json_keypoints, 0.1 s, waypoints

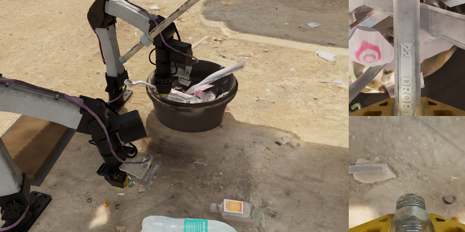R 252 -148 85, 18 13 -97, -12 -98 -15, 23. L 233 262 127, 0 2 -100, 28 -96 -1, 19. Camera 549 -677 743, -23 77 -59, 96 28 0
{"right": {"points": [230.5, -164.1, 201.9, 254.7, -127.0, 88.3, 249.7, -169.5, 81.6]}, "left": {"points": [232.6, 260.2, 246.6, 238.6, 243.5, 126.3, 227.6, 280.6, 126.9]}}

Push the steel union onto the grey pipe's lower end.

{"right": {"points": [230.0, -162.5, 210.4, 257.6, -134.6, 96.5, 255.4, -154.2, 93.0]}, "left": {"points": [211.2, 254.6, 289.8, 228.7, 249.7, 170.8, 223.3, 268.9, 170.9]}}
